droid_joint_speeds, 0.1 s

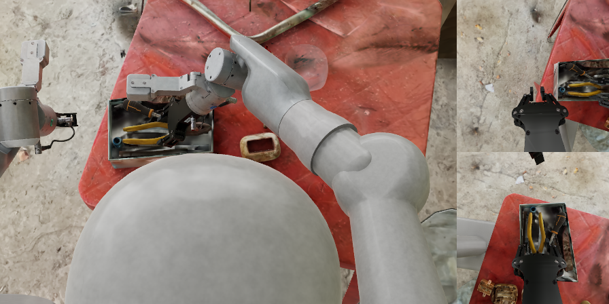R joints 77 -9 -109 -34 52 14 53, 473 170 75, -9 55 -83, 99 17 0, 44. L joints -18 57 20 -109 -124 51 76, 439 365 122, 41 10 -91, 24 -97 0, 19. Camera -18 -25 1108, 41 5 -91, 13 -99 0

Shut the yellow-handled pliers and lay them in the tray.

[-0.06, -0.06, -0.02, 0.11, -0.02, -0.04, 0.01, 1.00, 0.00, 0.00, 0.00, 0.00, 0.00, 0.00, 0.00, 0.74]
